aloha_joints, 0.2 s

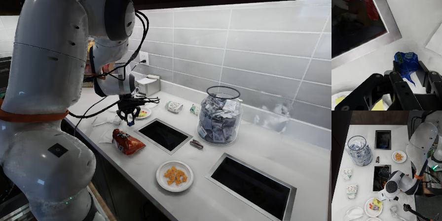R joints 17 27 24 -123 -21 147 -11, 420 375 39, 0 -1 -100, -92 39 -1, 31. Camera 16 -346 574, 60 62 -50, 72 -70 -1
[0.297, 0.465, 0.419, -2.151, -0.370, 2.561, -0.189, 0.35]

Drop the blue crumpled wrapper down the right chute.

[0.298, 0.472, 0.418, -2.146, -0.372, 2.569, -0.189, 0.01]
